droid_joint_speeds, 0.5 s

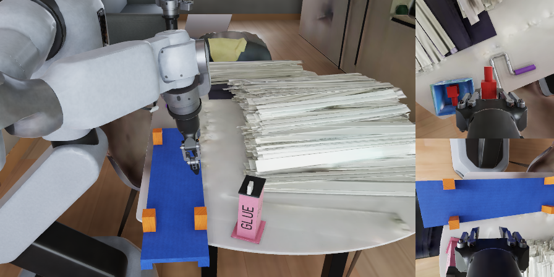R joints -2 10 -31 130 -14 37 -70, 328 -201 137, 14 31 -94, 3 95 31, 49. L joints 78 49 18 -95 -90 14 41, 268 609 141, 3 -3 -100, -38 -93 1, 36. Camera 300 -928 604, 7 87 -48, 100 -7 1

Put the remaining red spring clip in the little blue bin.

[0.14, 0.04, -0.37, -0.08, -0.27, 0.10, -0.30, 0.44, 0.23, -0.45, 0.00, 0.56, 0.05, -0.07, 0.07, 0.83]
